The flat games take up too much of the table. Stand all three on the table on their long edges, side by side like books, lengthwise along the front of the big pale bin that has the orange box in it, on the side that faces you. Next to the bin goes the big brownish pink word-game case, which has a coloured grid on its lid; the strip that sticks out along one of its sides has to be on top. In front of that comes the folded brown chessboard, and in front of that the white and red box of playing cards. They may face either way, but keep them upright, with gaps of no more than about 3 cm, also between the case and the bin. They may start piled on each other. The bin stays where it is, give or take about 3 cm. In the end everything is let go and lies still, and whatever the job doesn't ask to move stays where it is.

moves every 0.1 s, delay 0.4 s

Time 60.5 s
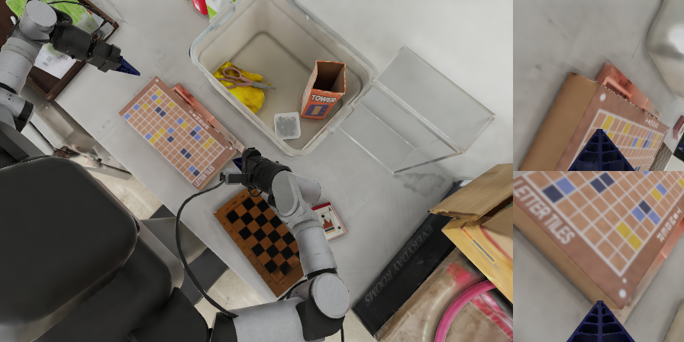C582 R481731291436569534503457590000e529650206 L403731365569572491572431499000e348661313

R502502501 L501503502
hold
hold
hold
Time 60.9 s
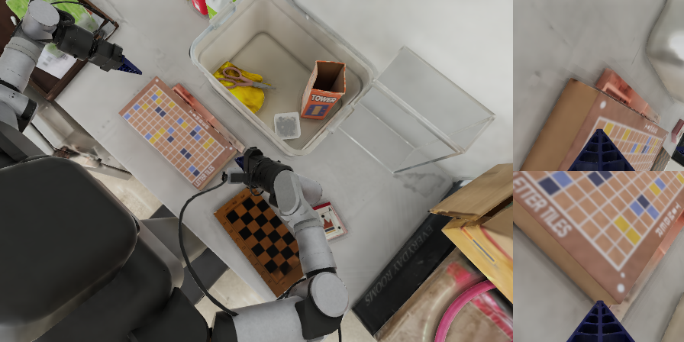C582 R482732292436568535503456590000e528651206 L404732366569572491572431501000e350661314

hold
R499513501 L500512499
R499525501 L501524498
R498530500 L501529497
R499530501 L501528498
R498528502 L501526497
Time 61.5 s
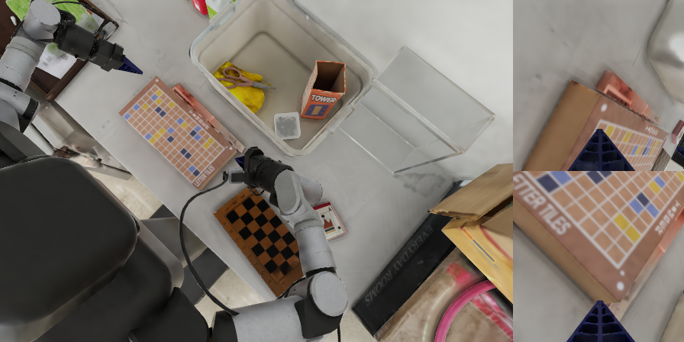C582 R482733292436568536503456590000e527652206 L404733367569572491572431501000e352661315

R498524502 L502522497
R499516502 L501514498
R497511503 L504509497
R496509505 L505509495
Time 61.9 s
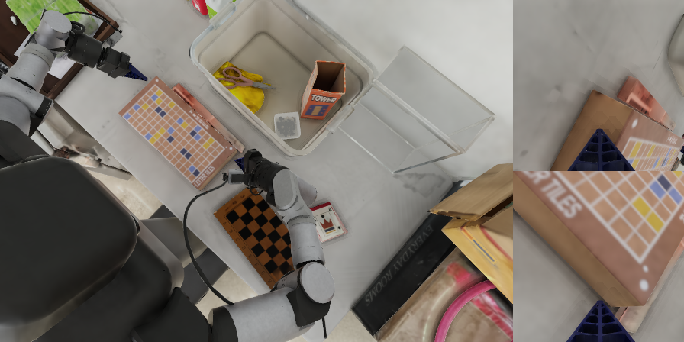C582 R481744293436568535503456590000e523659209 L404744365569572491572431500000e358664317

R496506504 L504506495
R497504504 L503503496
R496502504 L504502496
R496502505 L504502495
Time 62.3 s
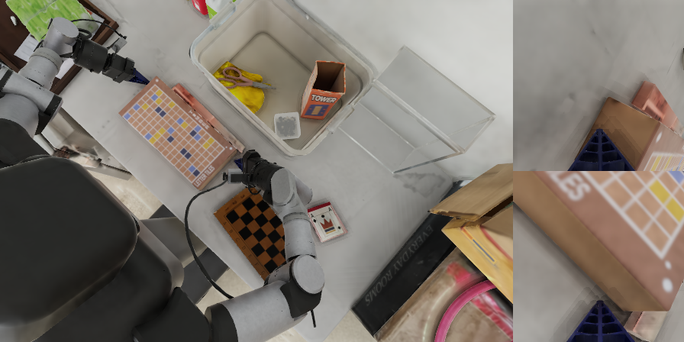C582 R480751294436568535504457590000e519663212 L406750364569572491572431501000e362665318

R496501505 L504501495
R494499505 L505500494
R492498507 L507499492
R491498508 L508499491
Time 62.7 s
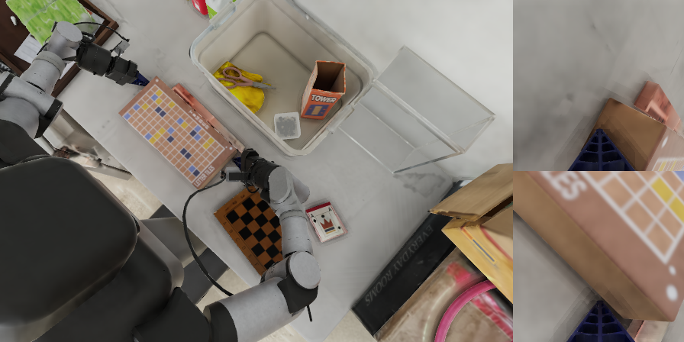C582 R479752295436568536504457590000e517664214 L407751363568572492573431501000e361667317

R490497508 L508499491
R490497507 L509499491498501498500
R490498507 L509499491498501497500
R491498507 L509499491498501497500
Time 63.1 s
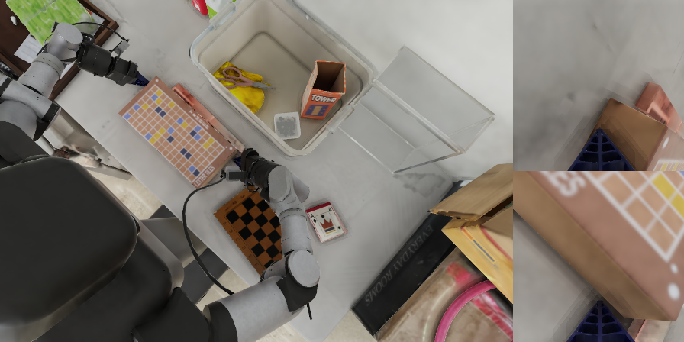C582 R479753295437569535504458591000e517664214 L407751363568573494574432501000e359667315

R491498507 L509499491498501498500
R490498507 L509499491498502498500
R490497507 L509499491498502498500
R490497507 L509499491497502497500
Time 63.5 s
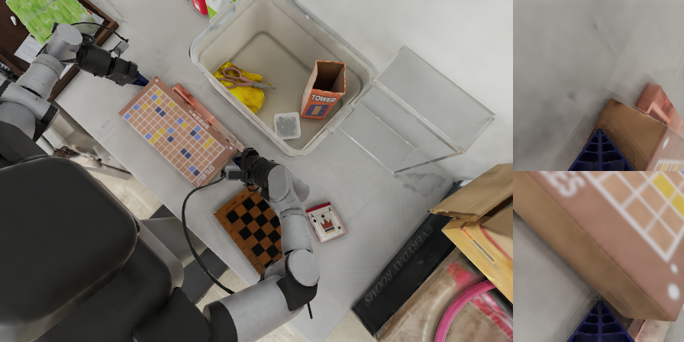C582 R479753296437569535504458591000e517664215 L407751363567574494574433501000e358668314

R491498507 L509499491497502497500
R491498507 L509499491498502498500
R490498507 L509499491498502498500
R490498507 L509499491498502498500
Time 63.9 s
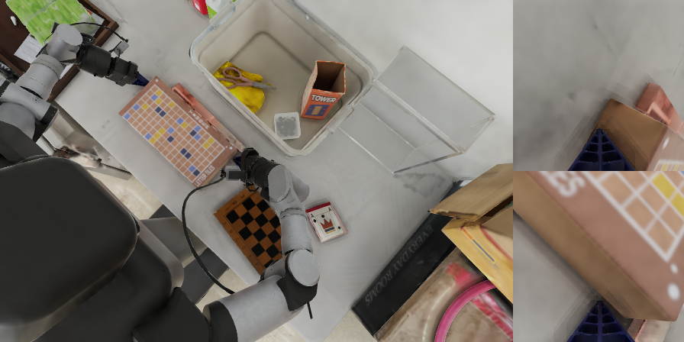C582 R479753296437569535504458591000e517664215 L407752363567574495574433501000e358668314

R491497507 L508499491498502498500
R491497507 L508499491498502498500
R491495508 L509496491498502498500
R492493508 L510494492498502498500
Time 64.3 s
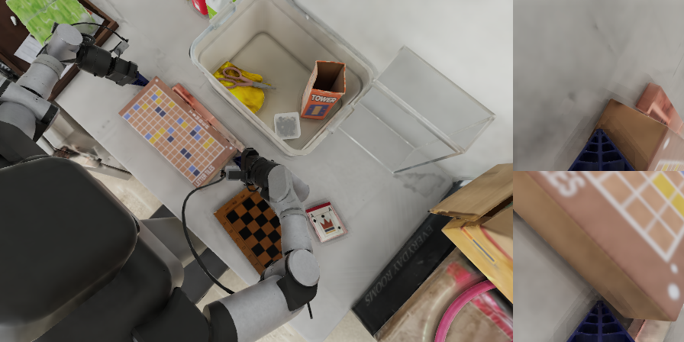C582 R479753296437569535504458591000e517664215 L407752363567574494574432501000e359668314

R493487510502499502500 L511489494497502497500
R494482511502499502500 L513484496497502496500
R495476512503499503500 L514479497497502496500
R494473513503498504500 L513477498498502496500
R493472513503498504500 L511477497497502496500
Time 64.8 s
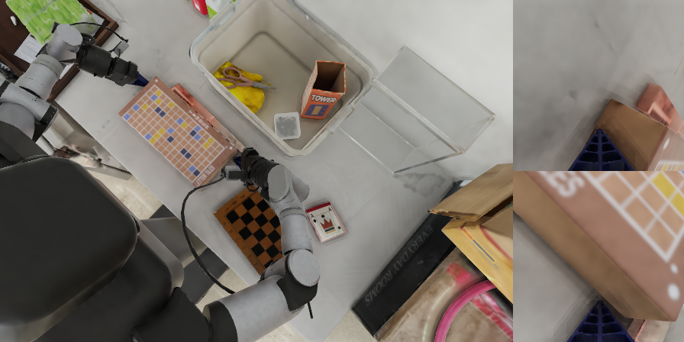C582 R479753296437570534503458591000e517663215 L407751363567574494574433502000e358668313

R493471513504498504500 L510476496497502495500
R491471510504498504500 L509476495497502495500
R490471510504498504500 L508476494497502496500
R489471508503498504500 L506476492497503496500
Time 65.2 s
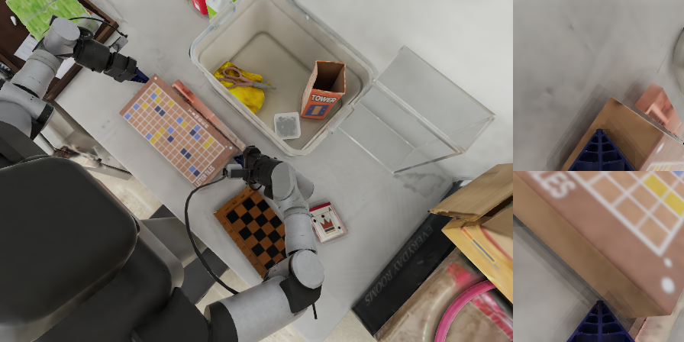C582 R480747296435569533503459591000e519661215 L408745364568573492573432503000e356666314

R488470507504498504500 L505476491497503495500
R486471506504497505500 L504477490497502495500
R485472504503498505500 L503478489497502496500
R484473503504498504500 L501479487497503496500
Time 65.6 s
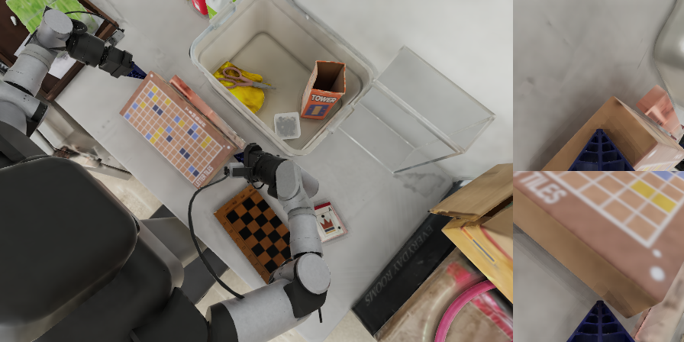C582 R481740296433566533502457590000e522658213 L409738364570571490571430504000e354664314

R483473502504497504500 L500479486497503495500
R482475500504498505500 L499480485496502496500
R480476498503498505500 L498481483496502496500
R484482502503499504500 L501487487498503496500
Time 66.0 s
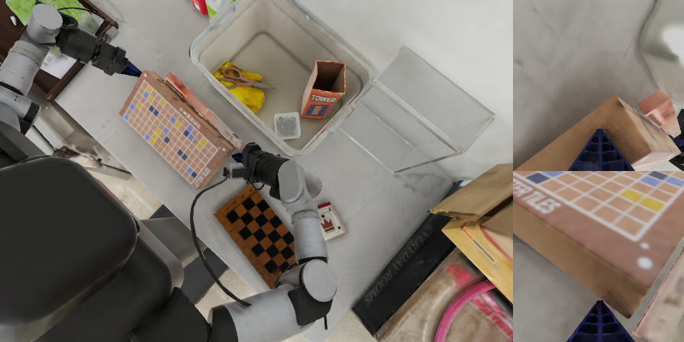C582 R479733295430564532501456590000e524656211 L407730362572569488569428506000e350662313

R487488506503499503500 L505493491498503497500
R489490507502500502500 L507495492498502498500
R489490507 L507495493499502498500
R489490507502499502500 L507495493499503497500
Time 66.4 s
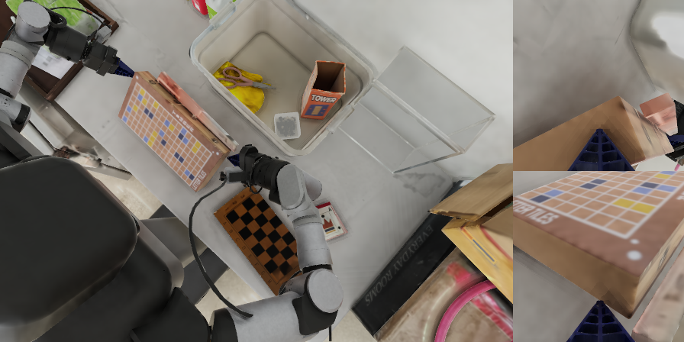C582 R476727292427561531500455589000e526654208 L404725359574566487568427507000e346661310

R490490508503499502500 L507495493499503497500
R490491508503499502500 L507495493498502498500
R490491508502499503500 L507495493498502498500
R490491508502500503500 L508495493499502498500
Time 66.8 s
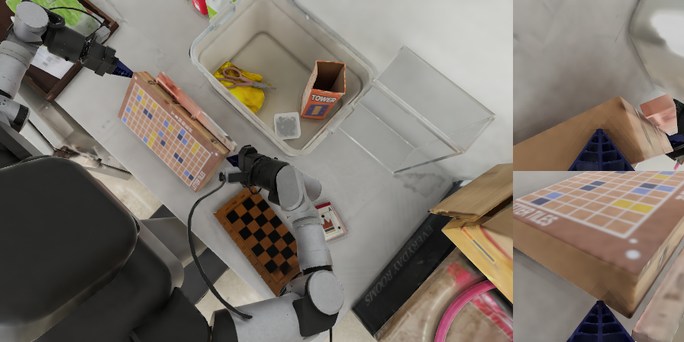C582 R476727292427561531500455589000e526654207 L403725359574566486568427507000e345661310

R490491508502500502500 L507496493499502498500
R490491508503500502500 L507496493499502497500
R490490507503499502500 L508495493498502497500
R490491507503499502500 L508495493498502497500
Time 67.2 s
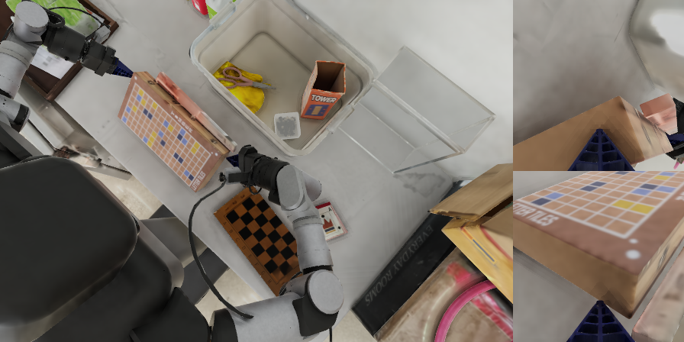C582 R476727292427561531500455589000e526654207 L403724359573566486568427507000e345661310

R489489506502499502500 L506494492498502497500
R488488505502499503500 L505493491498502497500
R486486502503499503500 L503490489498503497500
R484484500503499503500 L501489487497503497500
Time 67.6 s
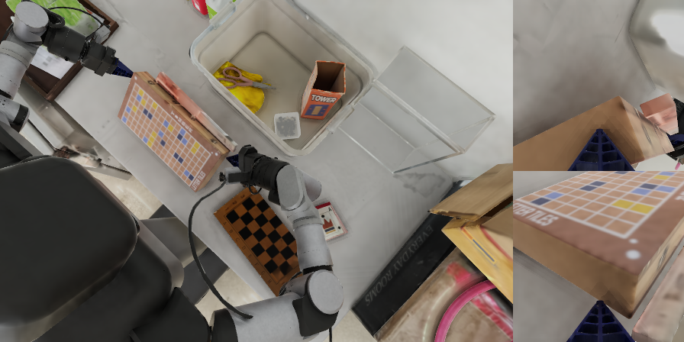C582 R476727292427561531500454589000e526654207 L403725359573567486568427507000e345661310

R483483499503499504500 L499488485497503496500
R482484498503498504500 L498488484497502496500
R481484497503498504500 L497488483497502497500
R481484496502498504500 L497488483497503497500
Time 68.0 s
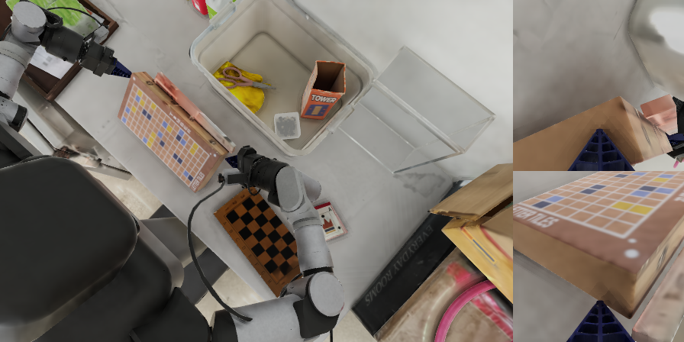C582 R475725291427561531500454589000e527653206 L402723358574566486567426508000e344660309

R481485496502499503500 L497489482498503497500
R481486496502499503500 L497490482498503497500
R481487495502499503500 L497491482498503497500
R481488494502499502500 L497491482498503497500
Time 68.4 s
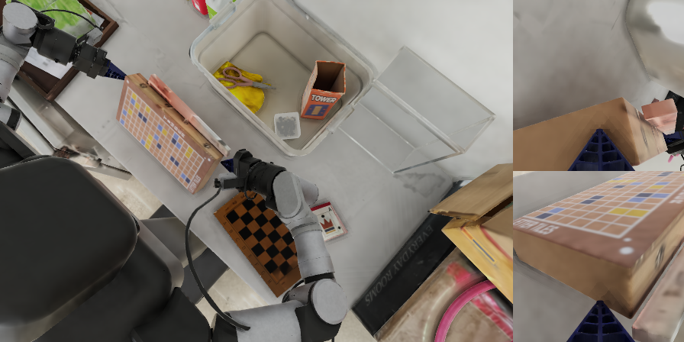C582 R471722287425559530499453588000e528652203 L399720355575564485566425509000e341659306

R480488493 L496491481498502498500e488493489
R480489493 L496492480498502498500e488492489
R480490493501499503500 L496493480498503498500
R480490493501500503500 L496494480498503498500
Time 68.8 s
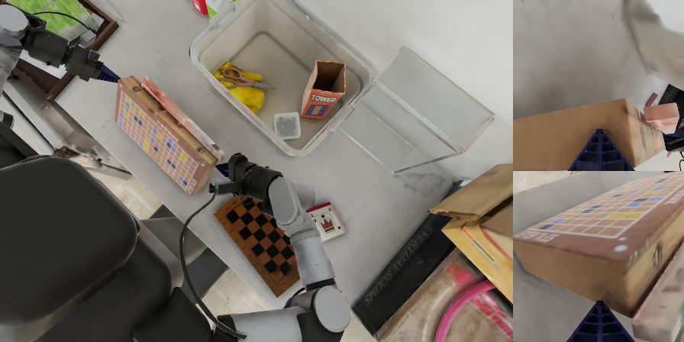C582 R468720284424558530499453588000e529651200 L395718351576563484565425509000e338658303

R500500500500500500500 L500500500500500500500
R500500500500500500500 L500500500
R508501508 L501499497
R502499504 L498499495
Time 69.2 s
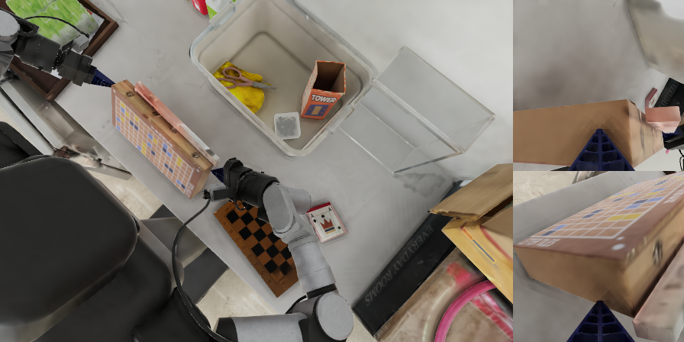C582 R465719280425558530499453588000e529650197 L392716346576563483565425510000e334656299

R500499503 L500499498
hold
hold
hold
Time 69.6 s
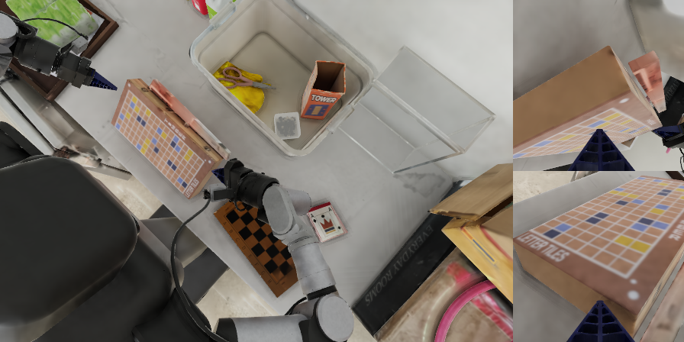C582 R466719281425558531500453588000e529650196 L391716345576563484565424509000e333656298

R508510505499502498500 L506509509501501502500
R516520510498505495500 L511520520503501503500
R516520509498505496500 L511518520503500503500
R515519508499504496500 L510519519503500503500
R517524509498504495500 L511522522504500504500
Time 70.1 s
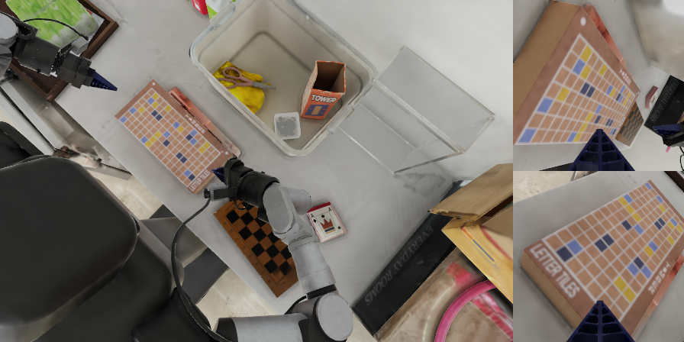C582 R466719281425559531500453588000e529650197 L392717345576563483565425509000e334656299

R514520507498504496500 L511518519503500503500
R511521507499503497500 L510520517503500503500
R510527506498503497500 L510526519503500503500
R507522503498502498500 L508520513
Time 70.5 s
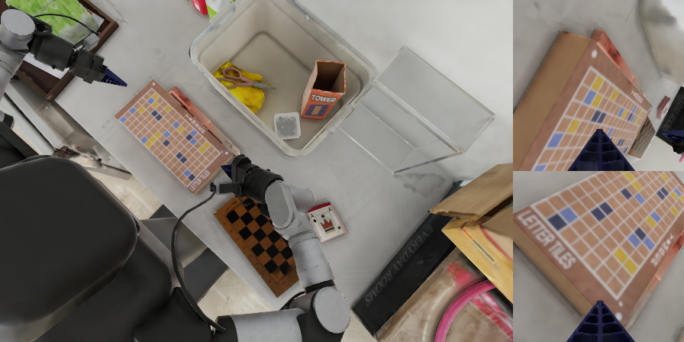C582 R473727285431564534502455589000e528652199 L396725353572567486569427505000e339659305

R504522501 L506522508501499501500
R501527501 L504530505
R499530500 L504533502
R499528501 L503532500
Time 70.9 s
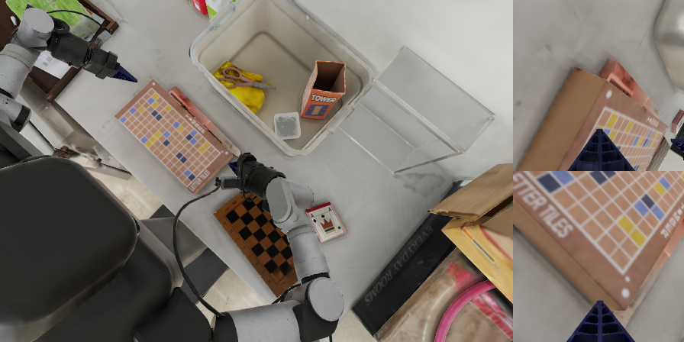C582 R477736289436568536504456590000e526655203 L400734360570571488571430502000e347661311

R497521503 L504524497
R495515505 L506517494
R493509507 L508510493
R492505507 L509506491
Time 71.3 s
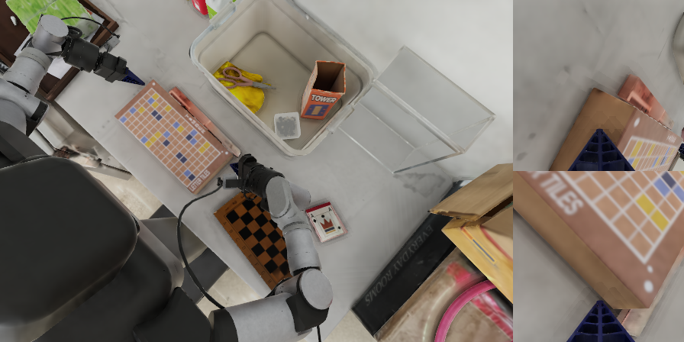C582 R477746289436568536504456590000e522661206 L402745362569571489572430501000e355664315

R492502507 L508502491
R490498508 L509500490
R490494509 L510498491
R491491509 L511496492
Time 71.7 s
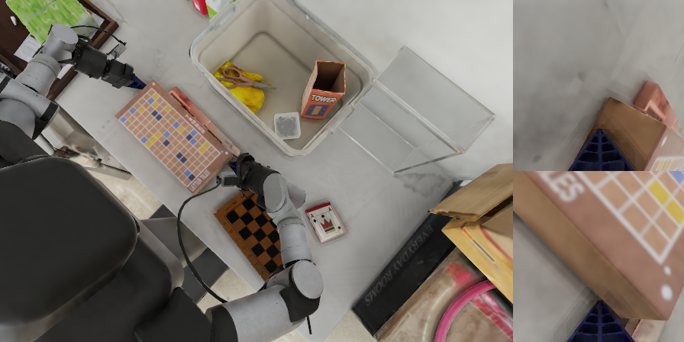C582 R475752291436568536504457590000e518664209 L404751360569572490572431502000e359667315

R493486511 L513491494498502498500
R494481513503500502500 L514487496498503498500
R494475514503499503500 L514482498498503497500
R494473515503499504500 L515480499497503496500
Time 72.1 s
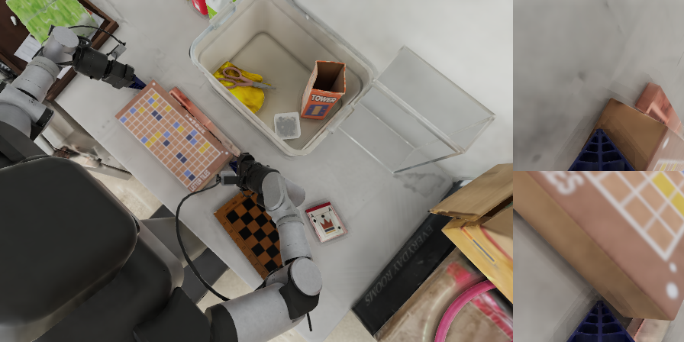C582 R476753292437570535504459591000e518664210 L404751360568573492574432502000e356667312

R495471516504499504500 L515479500497502496500
R494470515504498504500 L515478500497502496500
R492470513504498504500 L513478498498503496500
R492469513504498504500 L513477498498502495500
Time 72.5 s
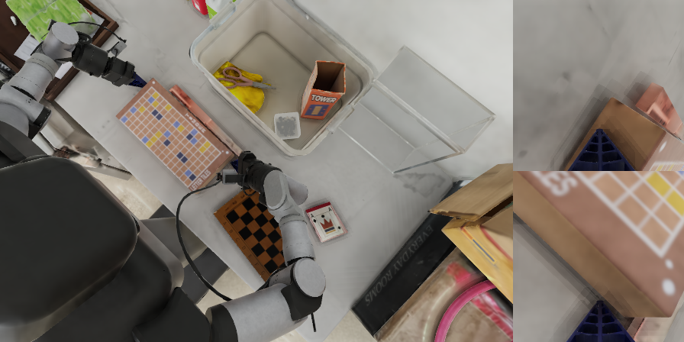C582 R477749292437570534504459591000e520662210 L406748361567573491574433502000e355666313

R491469511504498505500 L512476497497502495500
R490469511504498505500 L509477495496502496500
R489470509504498504500 L508477493497503496500
R488470508504498504500 L507478492497503496500
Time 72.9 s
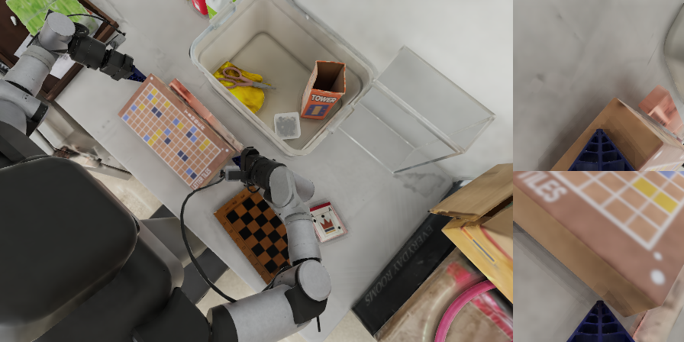C582 R479742294435568534503458591000e522659210 L408741363569572489572431503000e354664314

R486471506504498505500 L505479490497503495500
R485472504504498505500 L503479489497502495500
R484473502504498505500 L501480487496502496500
R482475500503498505500 L500481485497503496500
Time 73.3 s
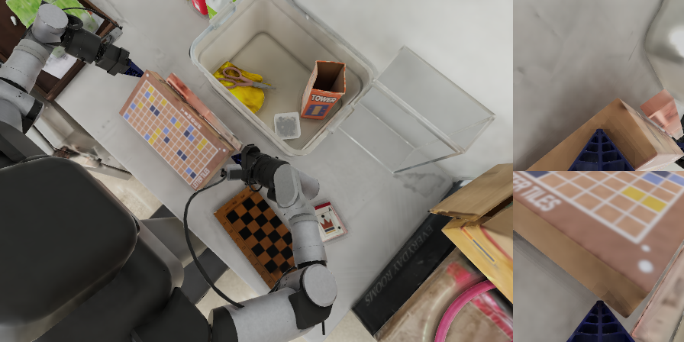C582 R479734294432566533502457590000e524657209 L408733363570570487571429505000e352662315

R481477499503498505500 L499482484497503496500
R480478498504498504500 L498483484497503496500
R484483501503499504500 L502488487497503497500
R488488505503499503500 L505493491498502497500
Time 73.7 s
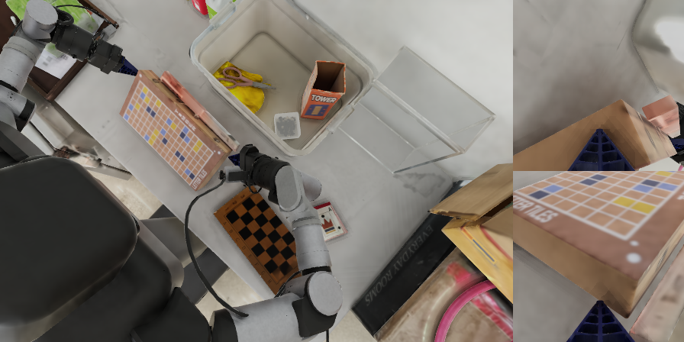C582 R477727292430563533501455589000e526654206 L406727361572567485569428506000e349660314

R490490507502499503500 L507495492499502497500
R490490507502500503500 L507495493499502497500
R491491507502500502500 L508496493498502497500
R491491507503500502500 L508496493498502497500
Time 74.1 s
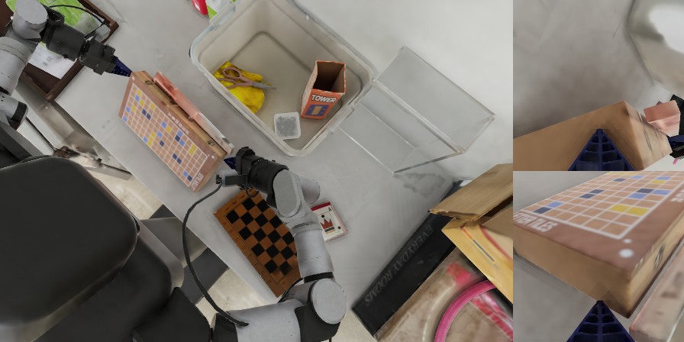C582 R474723290428561532501454589000e527653203 L403723359573566484568427507000e345659312

R491491507503500502500 L508496493499502497500
R491491507503500502500 L508496493499503498500
R491491507502500502500 L508496493499503498500
R491491507502500502500 L508496493498502497500
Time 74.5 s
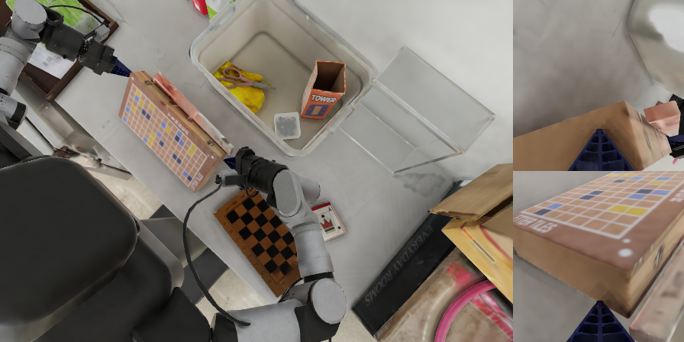C582 R474723290427561532501455589000e527653203 L403723358573566484568427507000e345659311

R491491507502499502500 L508496493498502497500
R491491507503499502500 L508496493499502497500
R491491508503500502500 L508496493499503498500
R491491508502500503500 L508496493499503498500
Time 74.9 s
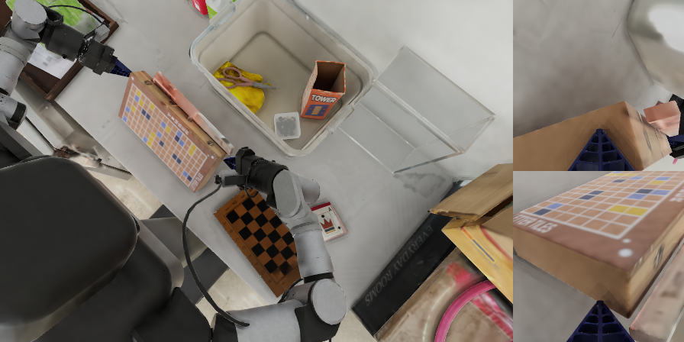C582 R474723290428561532501455589000e527653203 L403723358573566484568427507000e345659311

R491491507502500503500 L508497493498502498500
R491491507502500502500 L508496493498502498500
R491491507503500502500 L508496493499502497500
R491491507503499502500 L508496493499503497500
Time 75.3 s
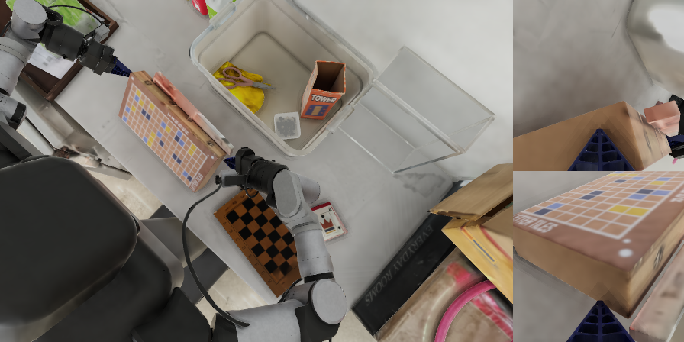C582 R474723290427561532501454589000e527653203 L403723358574566484567427507000e345659311

R491491508503500502500 L508497493499503498500
R491491508502500502500 L508497493498502498500
R490491508502500502500 L508497493498502498500
R490491507503500502500 L508496493498502498500
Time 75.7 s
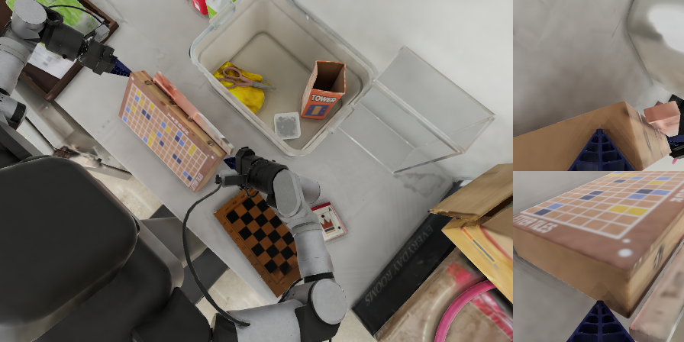C582 R474723290427561532501454589000e527653203 L403723358573566484567427507000e345659311

R490491507503499502500 L508496493499502497500
R490491507502499503500 L508496493499503497500
R490491507502500503500 L508497493499503497500
R490491507502500502500 L508497493498502498500
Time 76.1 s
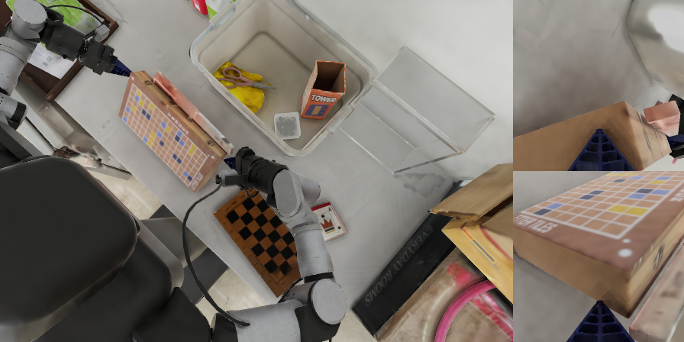C582 R474723290428561532501455589000e527653203 L403723358573566484568427508000e345659311

R490491507503500502500 L508496493498502498500
R490491507503499502500 L508496493498502498500
R490491507503499503500 L508497493499502498500
R490491507502500503500 L508497493499503498500
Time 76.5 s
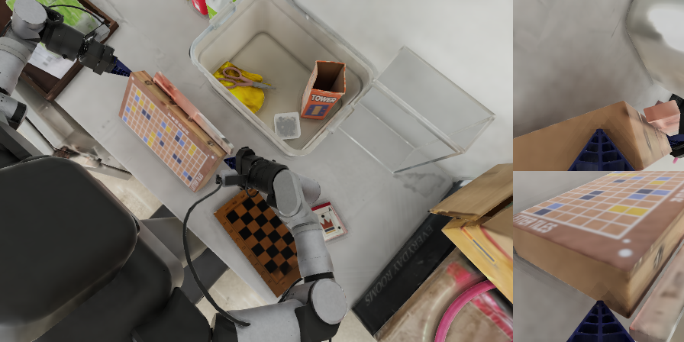C582 R474723290428561532501455589000e527653203 L403723358574566484567426507000e345659311

R490491508502500503500 L507497493499503497500
R490491508502500502500 L507497493498502497500
R490491508503500502500 L507496493498502498500
R490491507503499502500 L507496493498502498500
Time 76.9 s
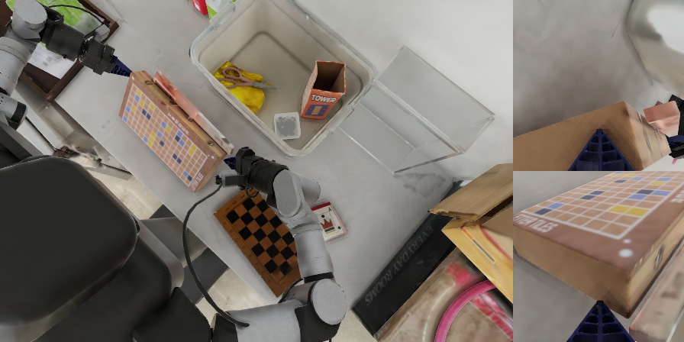C582 R474723290428561532501454589000e527653203 L403723359573566484567427507000e345659311

R490491507503499502500 L507496492498502498500
R490491507502500503500 L507496492499502498500
R490491507502500503500 L507496493499503498500
R490491507502500503500 L508497493498503497500e505505500
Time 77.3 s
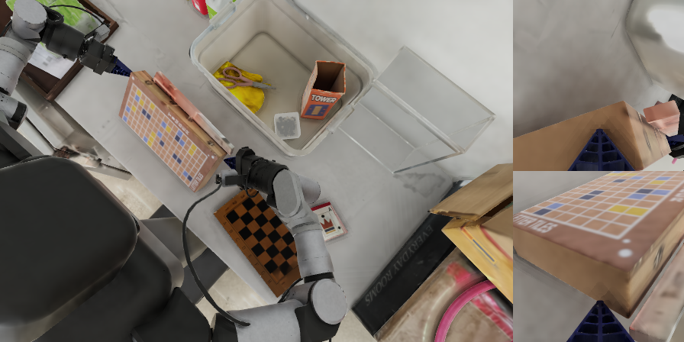C582 R474723290428561532501455589000e527653203 L403723359574566484567426507000e345659311

R490491507502500502500 L508497493498502497500
R490491507502500502500 L508496493499502497500
R490491507503499502500 L507496493499502498500
R490491507503499503500 L507496493499502498500
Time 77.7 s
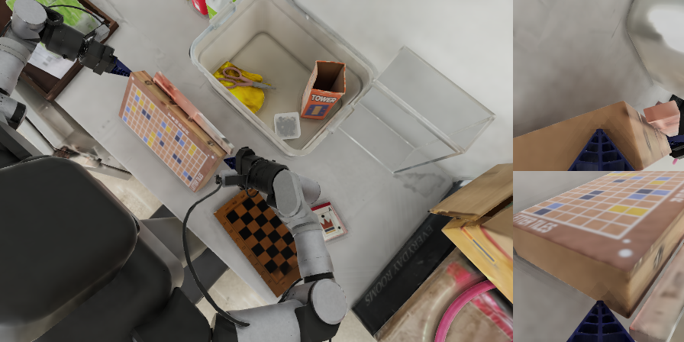C582 R474723290428561532501454589000e527653203 L403723358573566484568427507000e345659311

R490491507502499503500 L508497493498502498500
R490491507502500503500 L508497493498502498500
R490491507502500502500 L508497493498502497500
R490491507502500502500 L507496493499502497500
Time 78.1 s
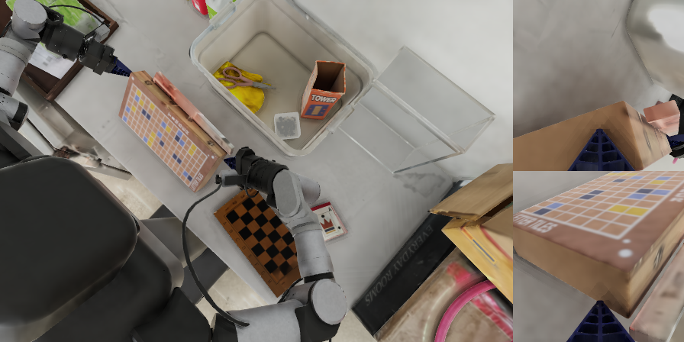C582 R474723290428561532501454589000e527653203 L403723358573566484567426507000e345660311

R490491507503500502500 L507496493499502498500
R490491507503500502500 L508497493498502498500
R490491507503500502500 L508497493498503497500
R490491507502499503500 L508497493498503497500
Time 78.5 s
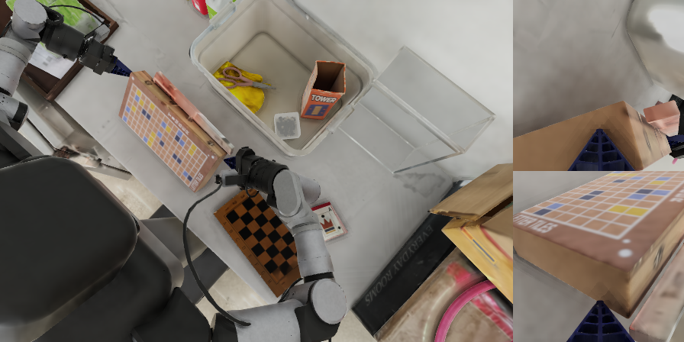C582 R474723290427561532501455589000e527653203 L403723358573566484567427507000e345660311

R490491507502499503500 L507497493498502498500
R490491508502500502500 L507496493499502498500
R490491508503500502500 L507496493499502498500
R490491507503499502500 L507496493499502498500
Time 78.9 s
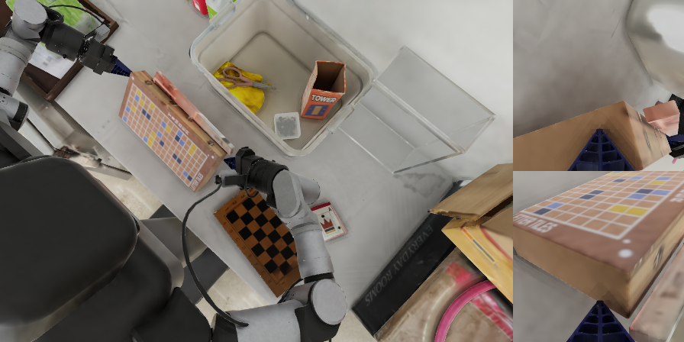C582 R474723290428561532501454589000e527653203 L403723359574566484567426507000e346660311

R490491507503500503500 L507496493498502498500
R490491507502500503500 L508496493498502498500
R490491507502500503500 L508496493498503497500
R491491507502500502500 L508496493499503497500
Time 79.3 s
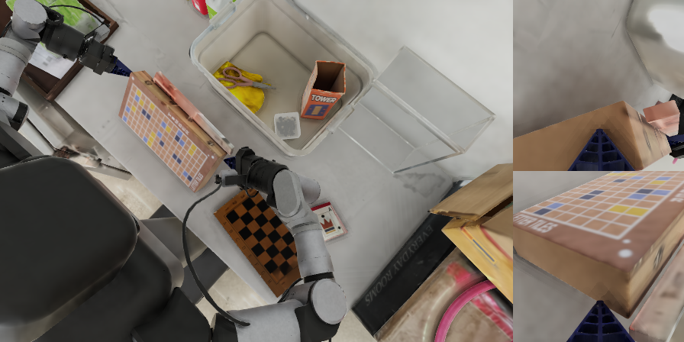C582 R474723290428561532501455589000e527653203 L403723359573566484567427507000e346660311

R490491507502500502500 L507496493499502498500
R490491507503499502500 L507496492499502498500
R490491507503499502500 L507496493498502498500
R491491507502500503500 L508497493498502497500
